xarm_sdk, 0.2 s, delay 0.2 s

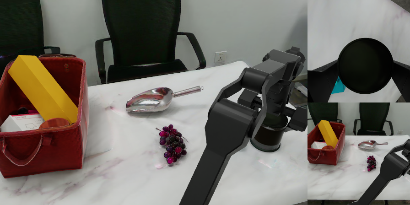R 148 -505 78, 8 -31 -95, -96 -28 1, 79. Camera -173 142 642, 65 -46 -61, -58 -81 0
arm.set_servo_cartesian([148.2, -505.1, 77.7, 179.4, -18.5, -73.3])
arm.set_gripper_position(784)

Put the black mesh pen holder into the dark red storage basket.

arm.set_servo_cartesian([148.2, -504.4, 86.0, 179.7, -19.2, -73.0])
arm.set_gripper_position(388)
